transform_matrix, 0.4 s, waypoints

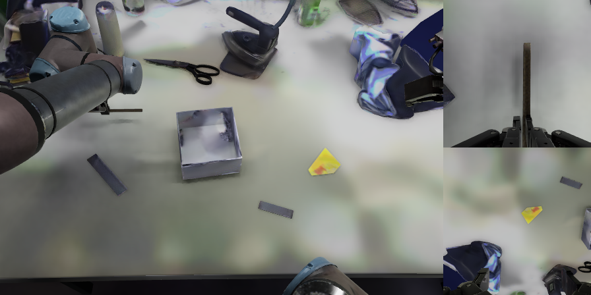R 373 -360 425, 49 -2 -87, 1 100 -2, 87. L 635 331 65, 0 0 -100, 100 2 0, 8. Camera -1 6 856, 54 -2 -84, -1 -100 2
right matrix: -0.871 0.006 0.491 0.373 -0.003 1.000 -0.017 -0.360 -0.491 -0.016 -0.871 0.425; gripper: 0.087
left matrix: -0.017 1.000 -0.004 0.635 1.000 0.017 0.004 0.331 0.005 -0.004 -1.000 0.065; gripper: 0.008

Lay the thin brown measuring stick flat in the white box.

left matrix: -0.304 0.953 -0.005 0.623 0.953 0.304 0.004 0.293 0.005 -0.004 -1.000 0.116; gripper: 0.007
